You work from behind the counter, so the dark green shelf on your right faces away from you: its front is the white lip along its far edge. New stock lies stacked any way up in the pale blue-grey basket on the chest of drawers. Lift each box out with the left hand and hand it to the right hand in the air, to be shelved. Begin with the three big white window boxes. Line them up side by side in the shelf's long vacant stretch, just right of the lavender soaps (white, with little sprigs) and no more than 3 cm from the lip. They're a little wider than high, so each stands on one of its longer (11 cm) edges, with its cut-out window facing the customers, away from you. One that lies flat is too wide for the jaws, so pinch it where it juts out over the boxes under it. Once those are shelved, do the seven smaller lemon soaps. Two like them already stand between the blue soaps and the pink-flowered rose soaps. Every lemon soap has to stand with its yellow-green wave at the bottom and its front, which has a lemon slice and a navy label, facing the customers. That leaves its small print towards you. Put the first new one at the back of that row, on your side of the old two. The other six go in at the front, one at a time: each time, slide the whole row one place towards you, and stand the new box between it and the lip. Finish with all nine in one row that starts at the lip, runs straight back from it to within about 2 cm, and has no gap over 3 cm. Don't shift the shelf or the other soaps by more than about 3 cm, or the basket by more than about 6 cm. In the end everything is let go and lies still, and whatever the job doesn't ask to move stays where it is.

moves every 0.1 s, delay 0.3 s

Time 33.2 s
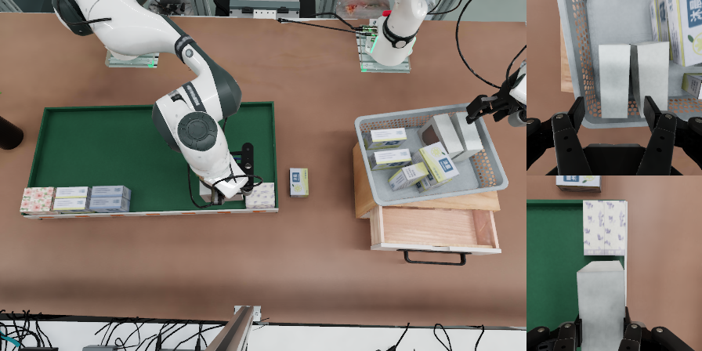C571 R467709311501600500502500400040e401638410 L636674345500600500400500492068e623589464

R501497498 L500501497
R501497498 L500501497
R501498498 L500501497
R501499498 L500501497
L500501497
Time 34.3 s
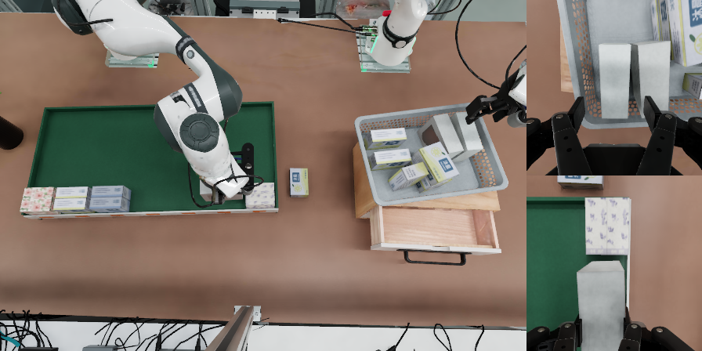C571 R467710311501600501503501400040e401638410 L636675345500600501400500492068e623589463

R500503500
R500503500
hold
hold
hold
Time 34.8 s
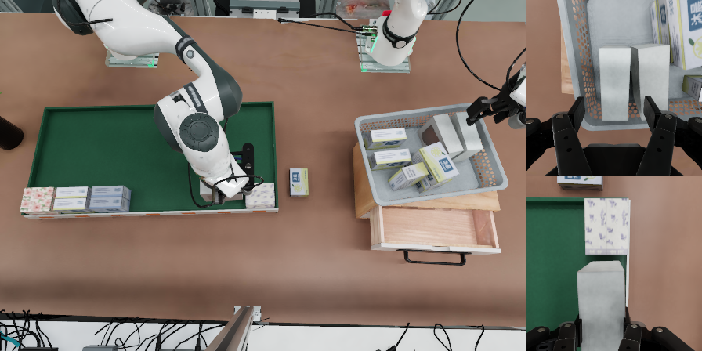C571 R467710311501600500502500400040e401638410 L636674344500600500400500492068e623589462

hold
hold
hold
hold
hold
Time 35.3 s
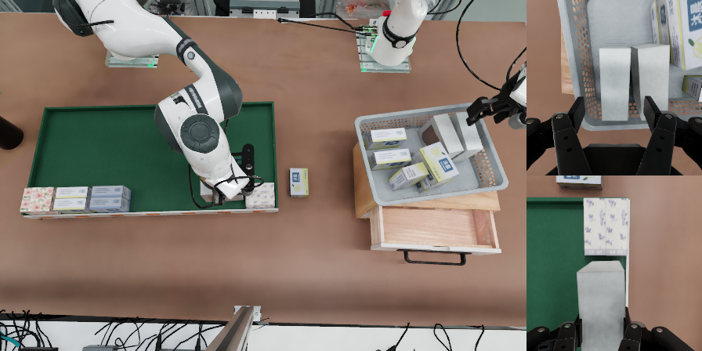C571 R467710311501600501502501400040e401639410 L636674344500600500400500492068e623589462

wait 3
R500501500 L499500500499500500482
R500502499 L499500500499500500482
R500510498499500500490 L493500503499499500483
R500517496e499499500 L488500506499498500500
R500530496 L472501515499494500500
R500541496 L459502523499492500500
R499544497 L455505529499491500500
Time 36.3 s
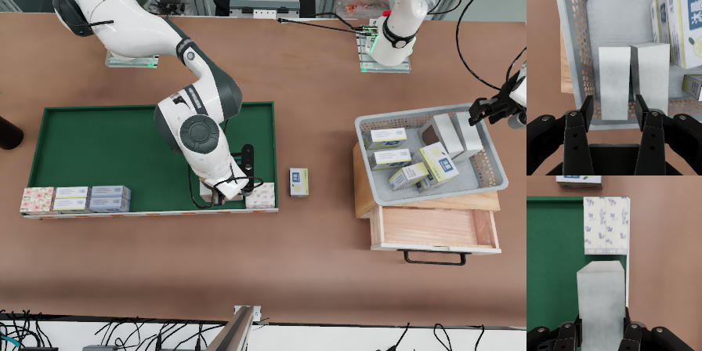C571 R467711311501600501502501400040e401639410 L636674345500600501400500492050e623589463

R499542499 L456507532499492501500
R498531500 L470515529498494501500
R498521500 L481522523498496502500
R498511500 L490531516498497503500
R498506500 L494537512497498503500
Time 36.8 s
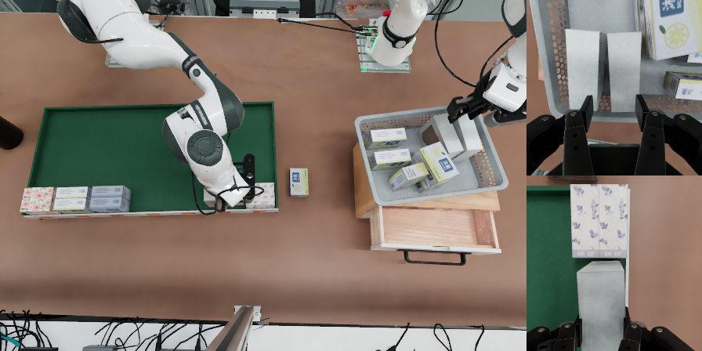C571 R467724310501600501502501400040e401643408 L623676349502600502401502483050e621589465

R498504500 L495535509497498503500
R498504500 L494531507497498503500
R498503500 L494522506498498503500
R498503500 L494515504498498503500
R498503500 L494509503498499503500
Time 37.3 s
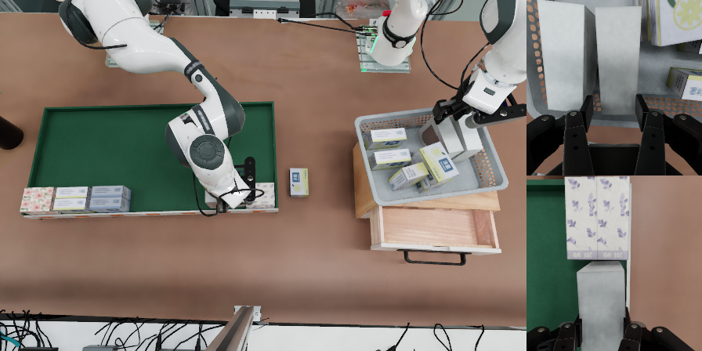C571 R468728310501600501502501400040e401644408 L621686352503600502402503482050e621589467

R498503500 L494507502498499503500
R497503501 L494506502498499503500
R497503502 L494506502498499503500
R497502502 L494506502498499503500
R497502502 L495505503
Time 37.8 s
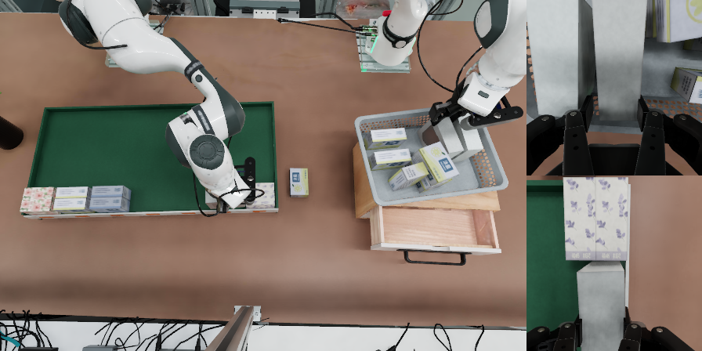C571 R468728309501600500502500400040e401643408 L621689353503600502402503481050e621589467

R497501501 L497503503
R497501501 L499500502
R497501501 L500497502
R497501501 L501496502
R497501501 L501496502
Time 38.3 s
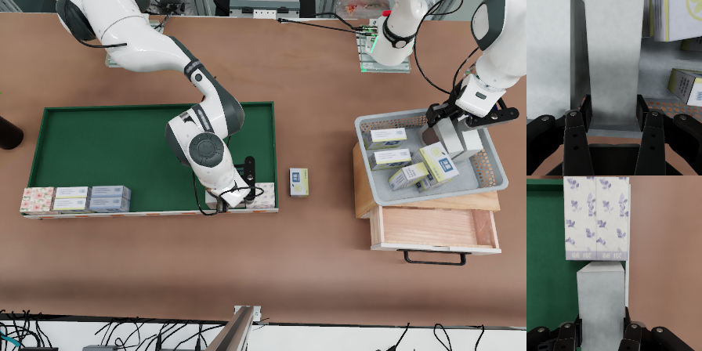C571 R468728309502600499503499400040e401642409 L619692353500600501402500480050e621589468

R498501501 L502496502
R498501501 L502498502
R498501501 L502499502
R498501501 L501500502
R498501501
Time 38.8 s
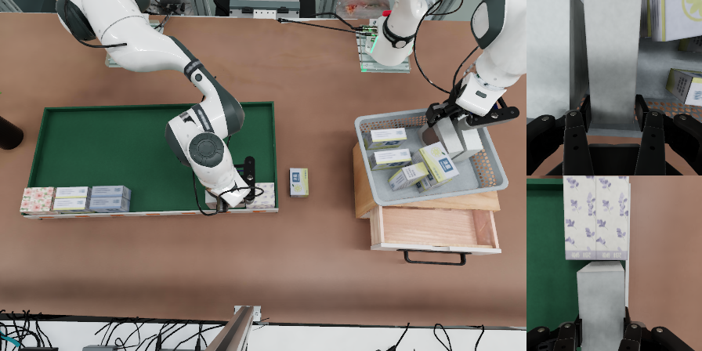C571 R468729309501600499503499400040e401642409 L619691353500600500402500480050e621589468

R499501501
hold
hold
R499501501500501500540 L500500500501500500460
R499501501500501500540 L500500500501500500460
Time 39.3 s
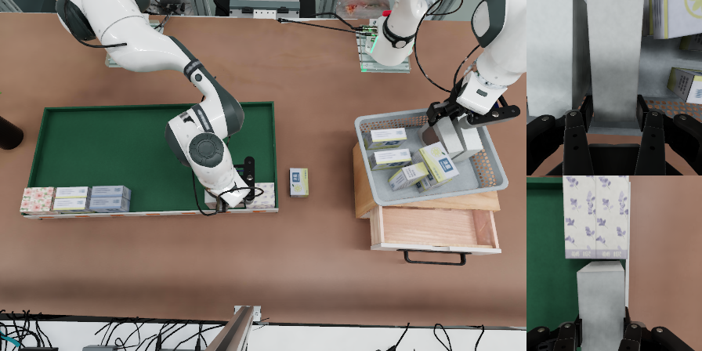C571 R467729309501600499502499400040e401642409 L619691354500600500402500480050e621589469

R499501501500500500540 L500499500500500500460
R501500501500500500540 L500499500500500500460
R505495499499500499527 L500494500500500500460
R507493498499500498513 L500489500500500500460
R507493498 L500475500
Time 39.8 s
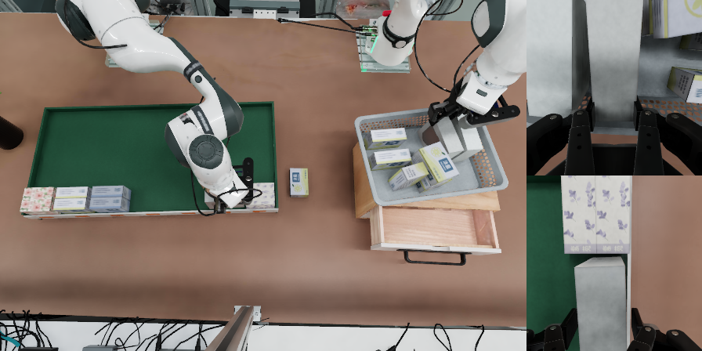C571 R465730310500600500502500400067e401641409 L619691354500600500402500480041e621589469

R507495499 L500461498
R506493499 L500443496
R505492500 L500430495
R505481500500499497500 L500424494
R504470502500499494500 L500423494
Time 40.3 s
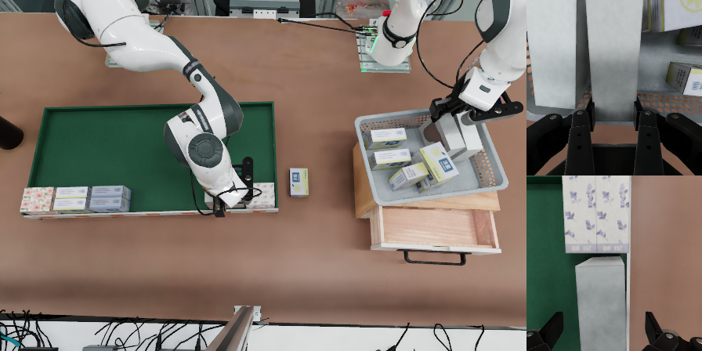C571 R466729310500600500502500400087e401641409 L619686355500600501402500480041e621589471

R505456506501498487500 L492431492501497503490
R506446511502498480500 L485438490503494506490
R506440518504496470500 L470451486507489511490
R504437524504494463500 L458462481511485515490
R502437529504493459500 L443476474516480521490
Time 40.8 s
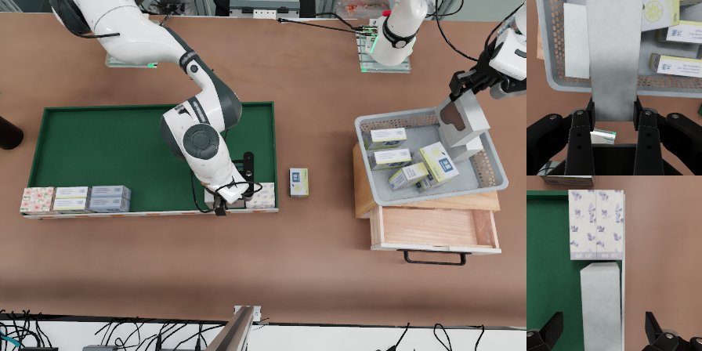C571 R469719309506600497502497400087e398636410 L618661356498600501402498480041e621589474

R501439532503494457500 L432487468519476525490
R501441533502494456500 L425494465522474527490
R502442531501495456500 L422496465523473528490
R502443527501496456500 L422496467524473528490
R503442523501497456500 L421495470524473528490
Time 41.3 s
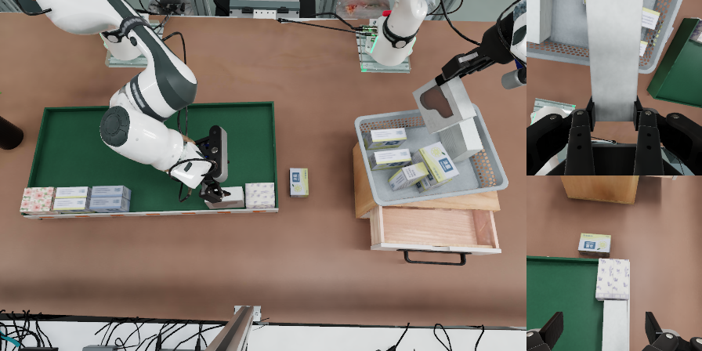C571 R474694315552585503507499400087e382616416 L597647356471595512411477461041e621589467

R504440520500497455500 L420494473524474528490
R504438519500497455500 L419495473524474528490
R506440516500497458500 L418499474524473528490
R508443512500498461500 L418502476525473528490
R514451507499500468500 L418504479525473528490
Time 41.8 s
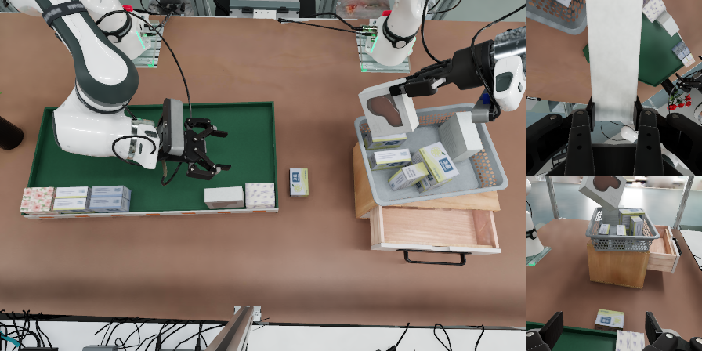C571 R478672326589544510513497401087e368606422 L566642348431569520441461429041e621590454

R519458503499501473500 L418505480525473528490
R525470499499502480500 L424506482525475526490
R528478495499502485500 L430507484524477524490
R529484491499503489500 L443507486521481519490
R530488487499504492500 L453507487519484516490
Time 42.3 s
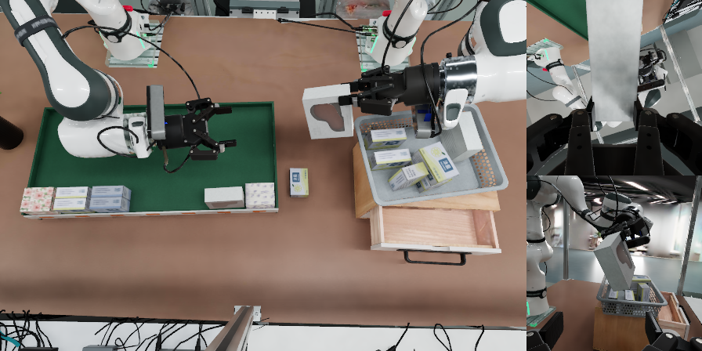C571 R484655334599506515515493401087e363606423 L534638341405530507482466408041e618590452

R529488482499504493500 L467507488515489511490
R526488480499505493500 L477508489511492507490
R521488477499505493500 L487509490508495504490
R516489476499505493500 L493510491506497502490
R511489475499505494500 L495511492505498500490
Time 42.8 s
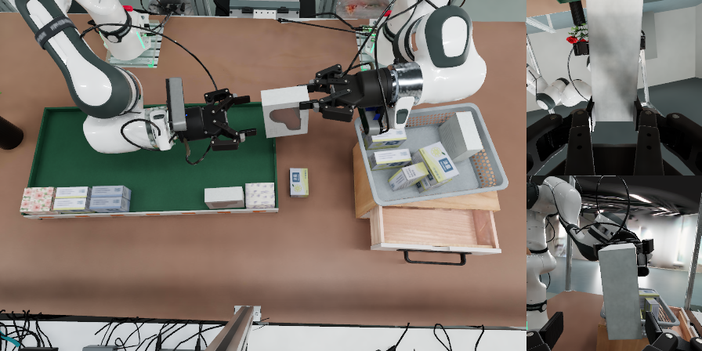C571 R495653339598501517517492402087e366607421 L514637339401506490509484402041e615590452

R507490475500505494500 L495511493505499500490
R504490475500505494500 L495511493505499500490
R502491476500505494500 L495510493505499500490
R502491476500505494500 L495510494504500500490
R501491476500505494500 L496506495503500500490
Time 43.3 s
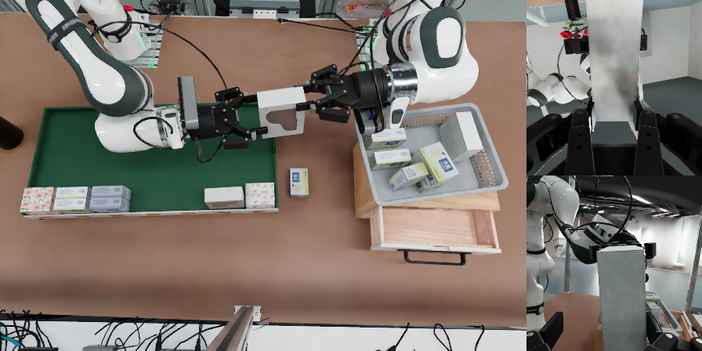C571 R501652340598501517517491402087e368609420 L513636338401504487512486402041e615590452

R501491476500505494500 L498501496
R501492480499504495500 L499497496
R501495486499503496500 L499495497
R502498493 L500495498
R502499498 L500498499
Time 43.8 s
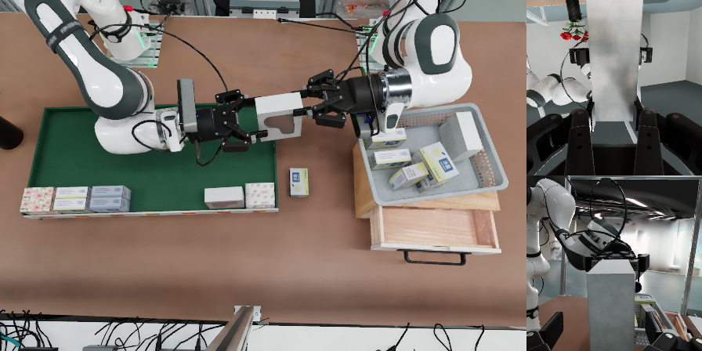C571 R501651336599498515515491401087e368610419 L512640337401504487512490401041e615591450

R501499502
R500499503
R499499503
R498500502
R498500502
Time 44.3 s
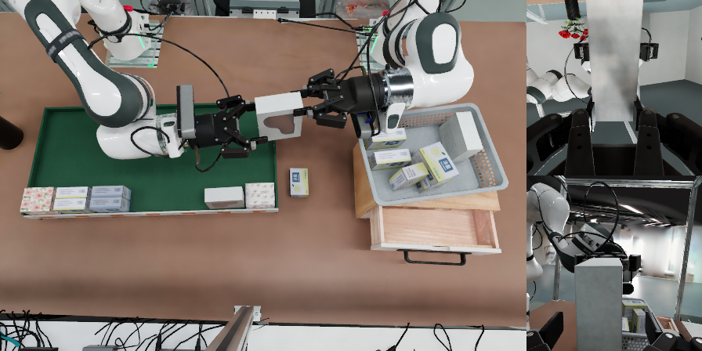C571 R501650333599495513512490401087e368612416 L512639336401504487513490401041e615591450

R498500502
R498500502
R498500502
R498500502
R498501502
R498502502
R498502502
R498503502
R498503502
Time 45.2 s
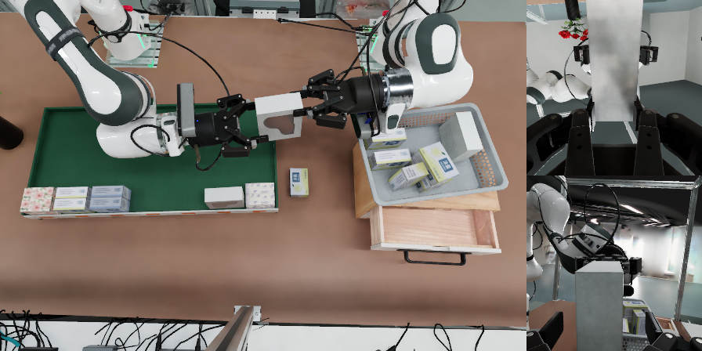C571 R501649333599495513512490401087e368611417 L512639336401504487513490401041e615591450

R498502501
hold
hold
hold
hold
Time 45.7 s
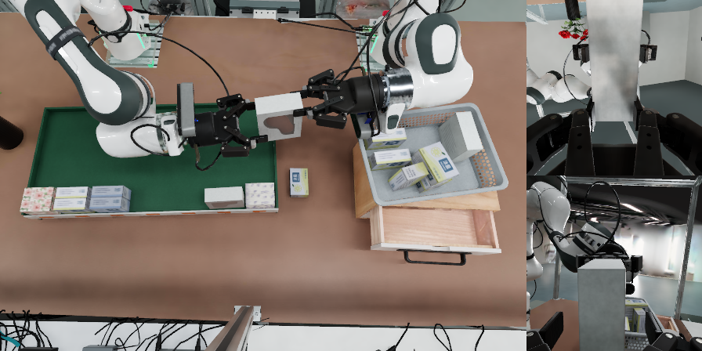C571 R501650334599496513512490401087e368611417 L512639336401504487513490401041e615591450

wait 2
R500499500500499500460
R501499500500499500460
R501499500500499500460
R501499500500499500460
R501499500500499500460
R501499500500499500460
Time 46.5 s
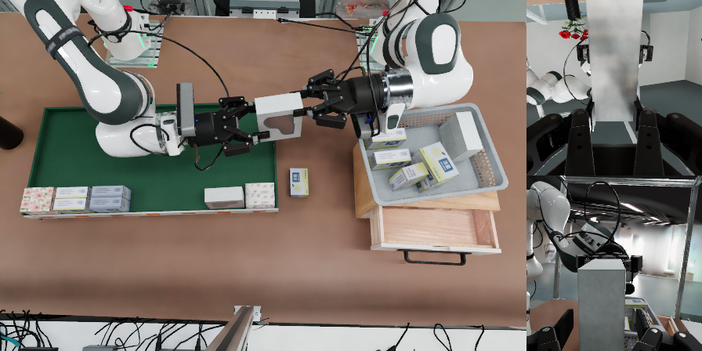C571 R501650334599496512512490401062e368611417 L512639336401504487513490401041e615591450

R501499500500500500466
R501499500500500500466
R501499500500500500466
hold
hold
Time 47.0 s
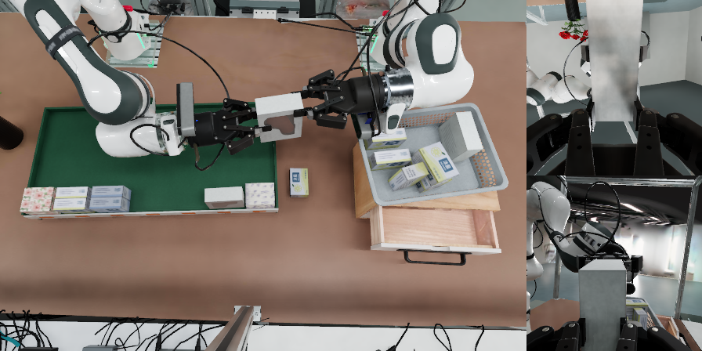C571 R501650334599496513512490401034e368611417 L512639336401504487513490401041e615591450

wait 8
L500500501500500500528
L500500501500500500528
L504499502500500500528
L509500502500500500522
R496504497500500504490 L524502502499501498510
R490509495500501507490 L539504503498502496500
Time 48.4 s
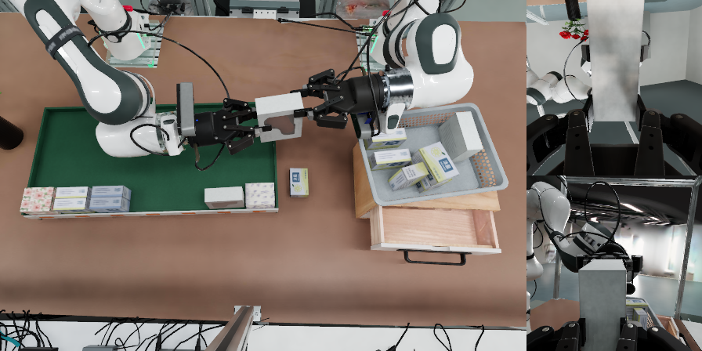C571 R501650334599496513512490401034e368611417 L512639337401504487512490401052e615591450

R476521489500502518490 L560509505494506490500
R462532485499503527490 L574512507491510486500
R447542479498504537490 L586517509486515479500
R438546477498505543490 L591520509483519475500
R435550476497506547490 L591522506480522472500
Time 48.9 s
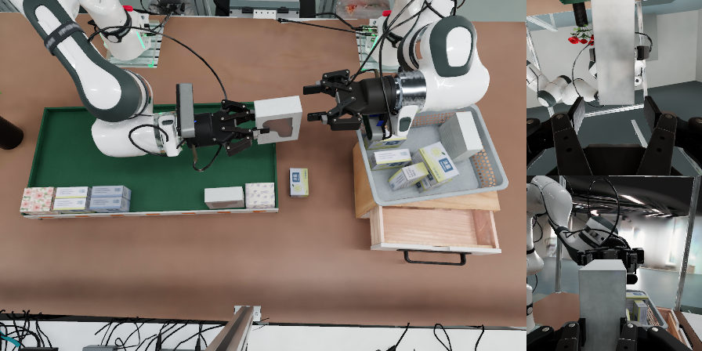C571 R499653332599504513513492401034e368610418 L521641338401509494505485401068e616591449

R435550476497506547490 L589523502478524471500
R436552475497506547490 L587524499478526471500
R436554475498505547490 L586527495478527471500
R435556474498505547490 L586529493478527471500
R434556474499504546490 L587530492478527471500
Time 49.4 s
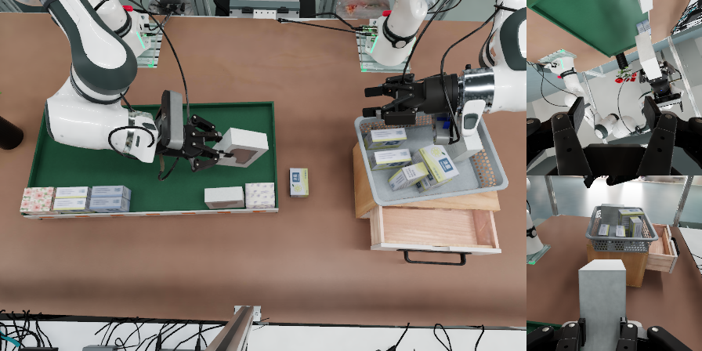C571 R475670324582557507511496401034e369605425 L556649344411543514470467411068e621591450

R438554473500504544490 L588529493479528471500
R441554473501503542490 L589527494479528471500
R451549475501503536490 L589526495479528471500
R458543477501502530490 L589526496478527471500
R470533481501501522490 L584523497477526472500
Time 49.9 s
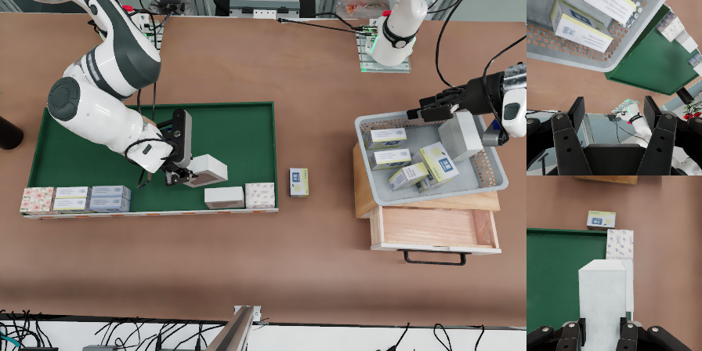C571 R450688316535594500505498400034e375607424 L589661345443579523428465440068e623591447

R476524486501501517490 L579521502478524474500
R483515491501500511490 L566517507481521478500
R488510495501500507490 L556515511483518482500
R491507497502499505490 L539511510487513487500
R491507499502499505490 L527508509490509491500
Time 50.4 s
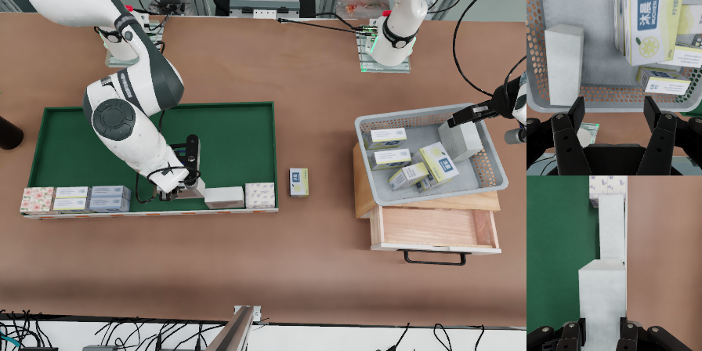C571 R439699310505600499502499400034e382614417 L622671342484598514404487477068e623590451

R492508499502499504490 L515505507493505495500
R492509499501499504490 L509502504495503497500
R494509499501499503490 L505500502496502499500
R496507499 L504499501496501499500
R499503499 L504499500496501499500
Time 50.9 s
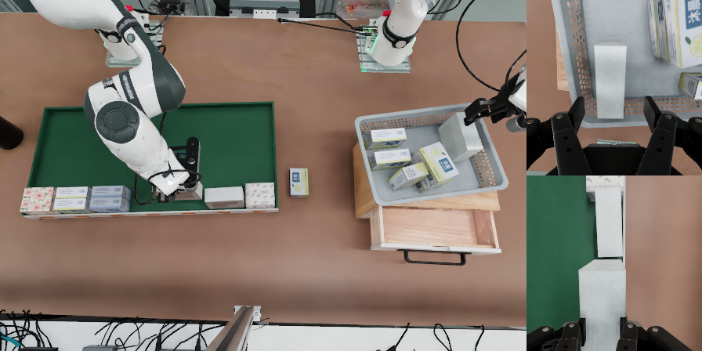C571 R437699310502600499501499400034e383616416 L635675345499600504400500491068e623589460

L504499500496501499500
R500497500 L503499502
R500497501 L502499503
R499498501 L501499502
R499499502
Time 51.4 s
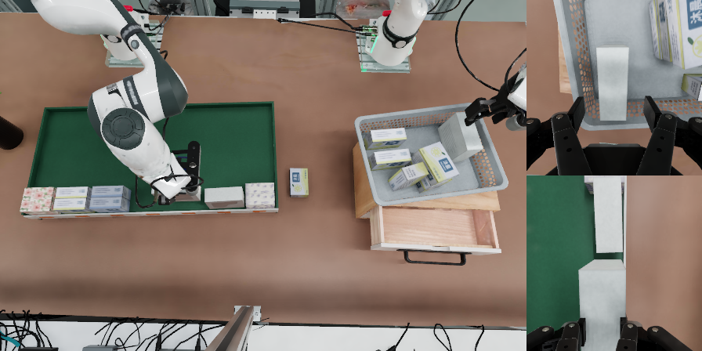C571 R436702309499600500502500400034e383617415 L635675344500600501400500492068e623589462

R499500502
R499500502 L499501498
R499500502 L499501498
R499500502 L499501498
R499500502 L499501498
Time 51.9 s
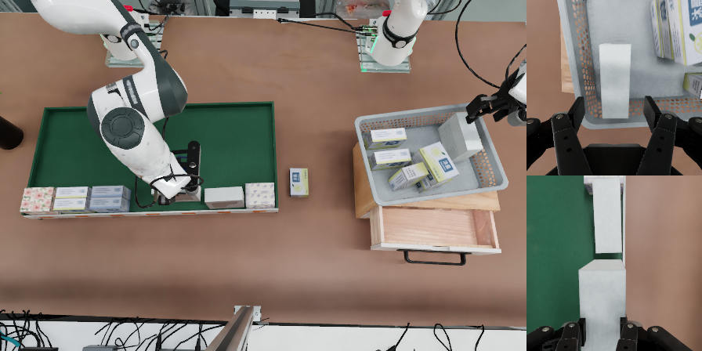C571 R436702309500600500502500400034e384617415 L636674346500600500400500493068e623589464

R499500502 L499501498
R499500502 L499501498
R499500502 L499501498
R499500502 L500501498
R499500502 L500501498
R499500502 L501501498
L501501498
L501501498
L500501498
L500500498
L500500498
L500499498
L500498498
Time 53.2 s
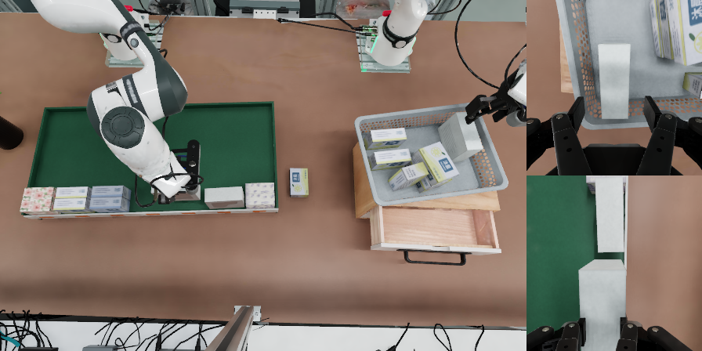C571 R436701310499600500502500400034e383617416 L636675346500600500400500493068e623589464

L500498498
R501502498 L500502498
R502503498 L500507498
R502511498 L500520498
R503518499 L500531499
R503532499 L500540500
R503543498 L500544503
R502552498 L499539505
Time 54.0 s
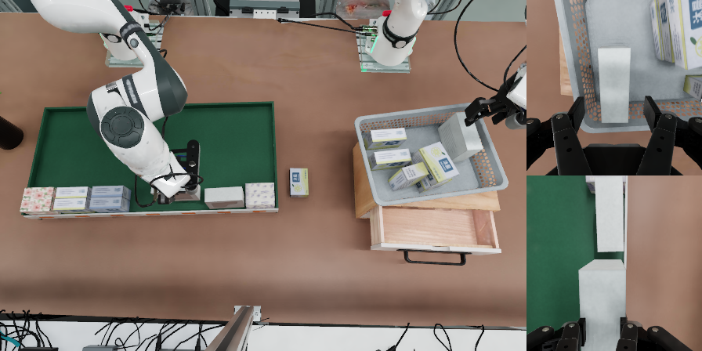C571 R436702310499600500502500400034e383617416 L636677344501600500400501493068e623589462

R502556497 L499532506
R502551496 L499522506
R502544496 L499514506
R502532496 L499507507
R502522495 L500504507
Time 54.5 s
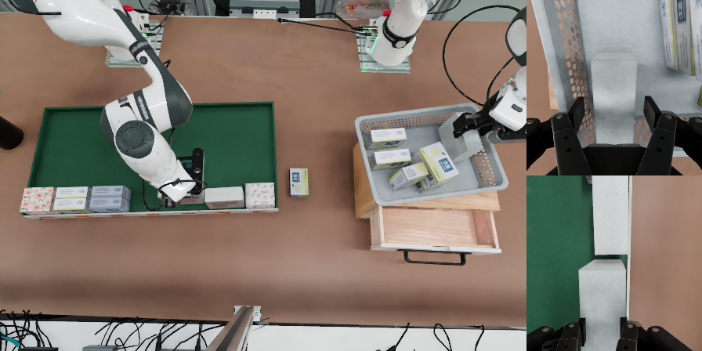C571 R436717310500600500503500400034e384619414 L636690343501600500400501493068e623589458

R502514495 L500503507
R502509495 L500503507
R502506495 L499503507
R502505495 L499502506
R502505496 L499500506
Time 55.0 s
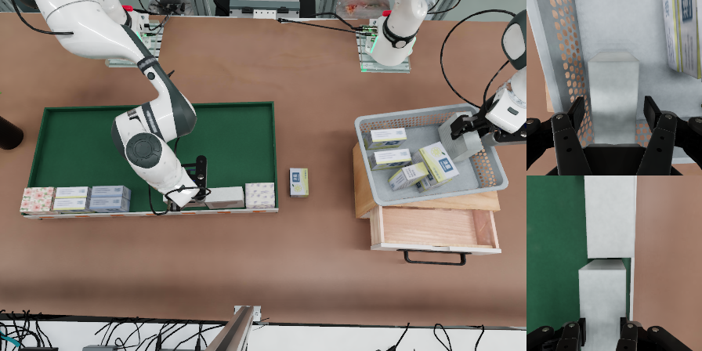C571 R436727310500600501503501400034e385622412 L636692343501600500400501493068e623589457

R502505496 L499498505
R502505496 L499496504
R501504496 L500496503
R501504496 L500496502
R502504496 L500498502
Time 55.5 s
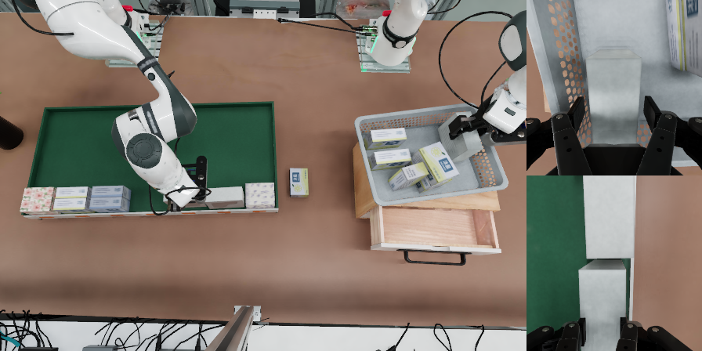C571 R436728310500600501503501400034e385622412 L636694344501600501400501493068e623589457

R502504496
R502504497
R502504499
R502504500
R501504501
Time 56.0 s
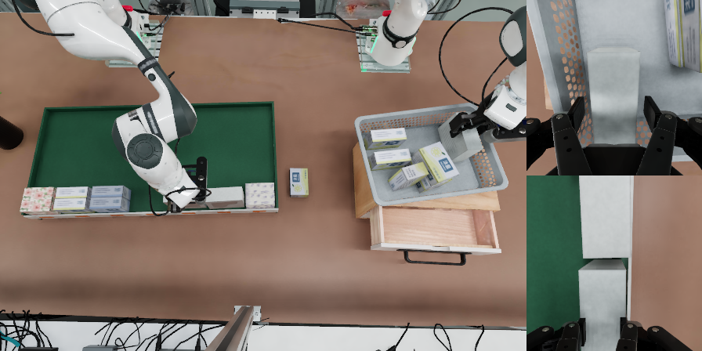C571 R436728309500600500503500400034e385622412 L636693345501600500400501493068e623589459

R501504502
R501504502
R501504502
R501504502
R501504502
R501504502
R501504502
R501504502
R501504502
R501504502
R501504502
R501504502
R501504502501500500540 L500500498500499501460
R501504502501500500540 L500500498500499501460
R501504502501500500540 L500499498500499501460
R501502502501500500540 L500499498500500500460
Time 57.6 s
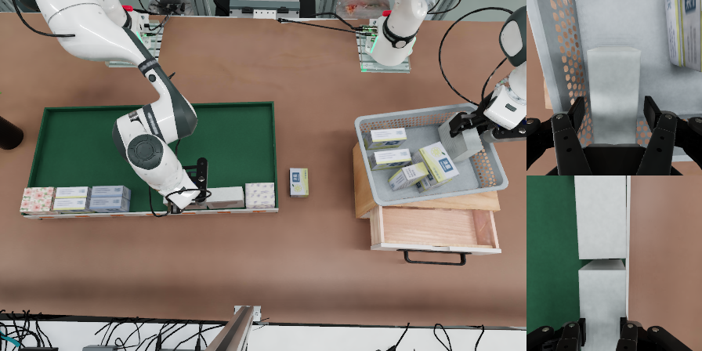C571 R436728309500600500502500400034e385623411 L636693345501600500400501493068e623589459

R501497501500500499531 L499499499500500500462
R501492500499500499518 L499499499501500501466
R501486501499500499505 L499494499501500500466
R500483503 L499489499501500500466
R502472506502502498500 L499474499
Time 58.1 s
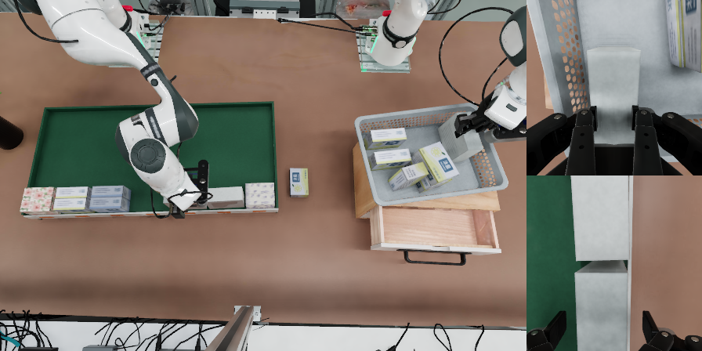C571 R436731309500600501502501400085e385624410 L636693345501600500400500492034e623589459

R503462510505503497500 L499460499
R510449516511508492500 L498443500
R518440521516512487500 L497431501500500501490
R528436526522517480500 L487429503499500505490
R534435528526520476500 L476431505498500508490
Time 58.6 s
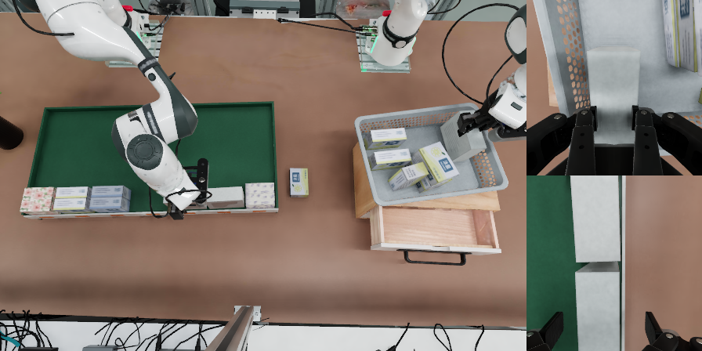C571 R437724308500600500501500400087e385623411 L636688344500600501400501492034e623589459

R539436530529522473500 L456442506497500516490
R543439528531524471500 L441452507497501521490
R547441527532524470500 L423463507496501527490
R548442527532524470500 L413471508495502531490
R548441528532524470500 L407474508494503534490
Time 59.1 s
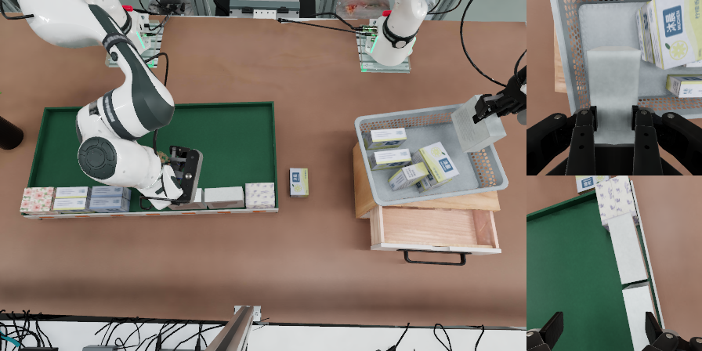C571 R447700318526594523480528406087e381623410 L630667343492600499401492490034e623589462

R547438529532524470500 L406477511494503535490
R545436533533524471500 L407479513493503535490
R543435536532525472500 L408479513492502535490
R540435538532526473500 L408479513491501536490
R538436540532526474500 L408478513491500536490
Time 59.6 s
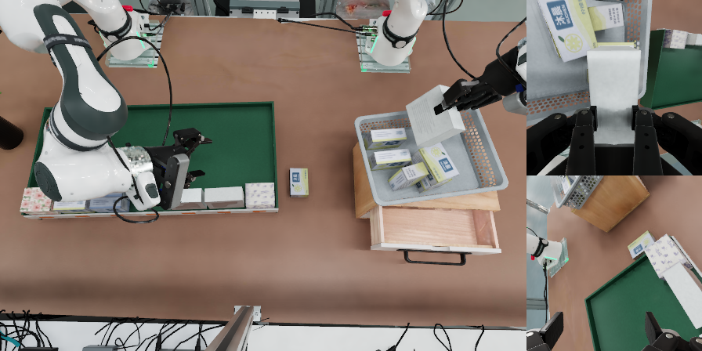C571 R464678325566564539472569433087e374624407 L598658342455589495412454490034e623589465

R535442540530525477500 L409478514492500536490
R533449538528524479500 L411478514492500535490
R531460534524521484500 L412477513492499535490
R530469529520519487500 L412477512492499534490
R529481523514515492500 L418479510492499532490
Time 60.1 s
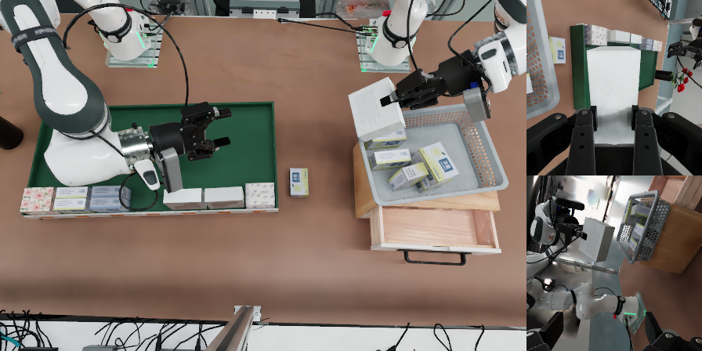C571 R482653334593519533490596473087e368613415 L563651343420559490441419494034e623589467

R528489517510511495500 L423482507493499530490
R528495511505508498500 L436486503494499525490
R529498506503506499500 L447489500495499521490
R527499503502505499500 L463491498495499515490
R525498501502505499500 L474490498496499511490
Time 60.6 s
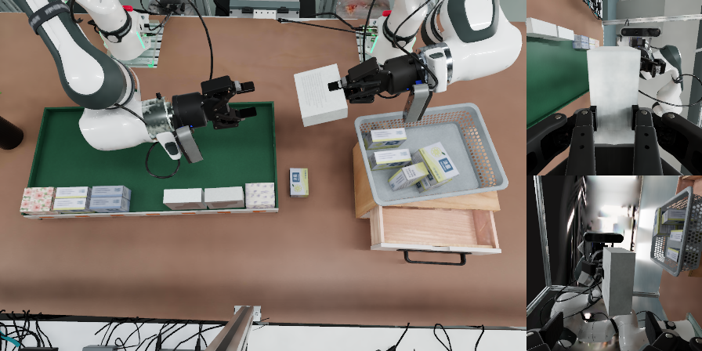C571 R497642343598499520502600494087e369605425 L531644347403520487479402500034e622589466

R520496497502504498500 L485489498496500508490
R517495494502504498500 L491487499496500506490
R513495492502504497500 L494487499496500505490
R510496490502504497500 L495487499496500504490
R507497490502504497500 L495488499497500504490
